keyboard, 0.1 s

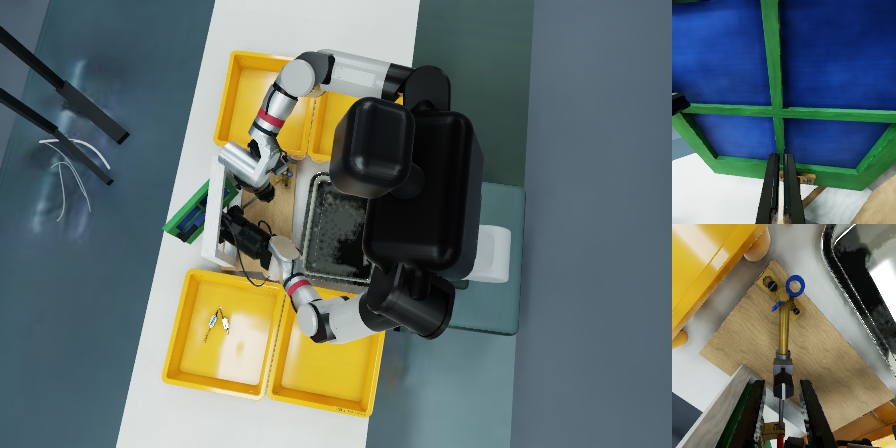R -227 1339 385, -1 100 5, 63 5 -77, 30. L -369 1341 301, -82 20 54, 55 1 83, 0. Camera 1457, 0 98 20, 100 0 0

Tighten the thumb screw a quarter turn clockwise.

R> f1 x5
